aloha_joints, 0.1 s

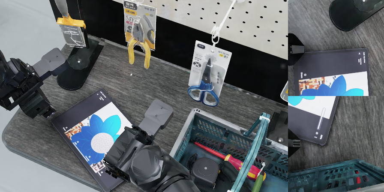R joints -45 -9 78 -66 -112 19 -68, 460 20 37, 29 -4 -96, -13 -99 0, 0. L joints -38 46 -55 -80 55 60 -2, 484 306 44, 28 -13 -95, -47 -88 -2, 0. Camera 121 -151 943, 48 25 -84, 45 -89 0
[-0.670, 0.809, -0.964, -1.395, 0.961, 1.039, -0.042, 0.00, -0.785, -0.151, 1.357, -1.144, -1.959, 0.335, -1.191, 0.00]

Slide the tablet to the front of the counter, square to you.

[-0.645, 0.708, -0.835, -1.320, 1.083, 1.047, 0.138, 0.00, -0.757, -0.149, 1.320, -1.201, -2.005, 0.291, -1.250, 0.00]
